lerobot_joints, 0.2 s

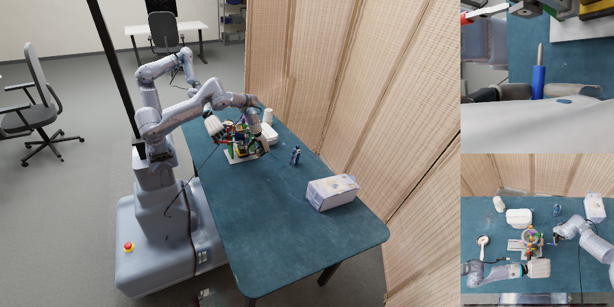R joints 95 -76 9 -55 116 51 -138, 430 -119 127, -67 29 -68, 72 2 -70, 12, tips -6 111 103, -24 127 132, -28 82 82, -48 88 81, -64 89 70. L joints -72 -69 -9 -111 90 32 40, 289 -31 176, 27 -3 -96, -4 -100 2, 13, tips -17 110 100, -2 124 133, 8 89 66, 27 85 67, 45 85 61. Camera 66 -923 873, 24 73 -65, 95 -32 -1
{"right_j1.pos": 95.1, "right_j2.pos": -76.0, "right_j3.pos": 9.0, "right_j4.pos": -54.9, "right_j5.pos": 116.4, "right_j6.pos": 51.2, "right_j7.pos": -138.5, "right_grip.pos": 12, "right_thumb_x.pos": -5.9, "right_thumb_y.pos": 111.3, "right_thumb_z.pos": 103.0, "right_index_x.pos": -23.9, "right_index_y.pos": 127.1, "right_index_z.pos": 131.7, "right_middle_x.pos": -28.0, "right_middle_y.pos": 81.9, "right_middle_z.pos": 82.0, "right_ring_x.pos": -47.9, "right_ring_y.pos": 87.6, "right_ring_z.pos": 81.0, "right_little_x.pos": -64.2, "right_little_y.pos": 89.4, "right_little_z.pos": 69.9, "left_j1.pos": -71.7, "left_j2.pos": -69.1, "left_j3.pos": -9.0, "left_j4.pos": -111.4, "left_j5.pos": 89.9, "left_j6.pos": 32.0, "left_j7.pos": 39.6, "left_grip.pos": 13, "left_thumb_x.pos": -17.4, "left_thumb_y.pos": 110.0, "left_thumb_z.pos": 99.9, "left_index_x.pos": -2.1, "left_index_y.pos": 124.4, "left_index_z.pos": 133.0, "left_middle_x.pos": 8.2, "left_middle_y.pos": 88.7, "left_middle_z.pos": 66.4, "left_ring_x.pos": 27.2, "left_ring_y.pos": 85.5, "left_ring_z.pos": 67.2, "left_little_x.pos": 45.0, "left_little_y.pos": 84.7, "left_little_z.pos": 60.8}

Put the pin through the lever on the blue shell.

{"right_j1.pos": 95.1, "right_j2.pos": -76.0, "right_j3.pos": 9.0, "right_j4.pos": -54.9, "right_j5.pos": 116.4, "right_j6.pos": 51.2, "right_j7.pos": -138.5, "right_grip.pos": 0, "right_thumb_x.pos": -6.1, "right_thumb_y.pos": 111.1, "right_thumb_z.pos": 103.6, "right_index_x.pos": -24.0, "right_index_y.pos": 127.9, "right_index_z.pos": 132.0, "right_middle_x.pos": -28.0, "right_middle_y.pos": 81.9, "right_middle_z.pos": 82.0, "right_ring_x.pos": -47.9, "right_ring_y.pos": 87.6, "right_ring_z.pos": 81.0, "right_little_x.pos": -64.2, "right_little_y.pos": 89.4, "right_little_z.pos": 69.9, "left_j1.pos": -71.8, "left_j2.pos": -69.2, "left_j3.pos": -8.8, "left_j4.pos": -110.5, "left_j5.pos": 91.2, "left_j6.pos": 32.1, "left_j7.pos": 38.0, "left_grip.pos": 0, "left_thumb_x.pos": -17.4, "left_thumb_y.pos": 109.7, "left_thumb_z.pos": 100.5, "left_index_x.pos": -2.2, "left_index_y.pos": 123.9, "left_index_z.pos": 132.8, "left_middle_x.pos": 8.2, "left_middle_y.pos": 88.7, "left_middle_z.pos": 66.3, "left_ring_x.pos": 27.2, "left_ring_y.pos": 85.4, "left_ring_z.pos": 67.3, "left_little_x.pos": 45.0, "left_little_y.pos": 84.7, "left_little_z.pos": 60.8}
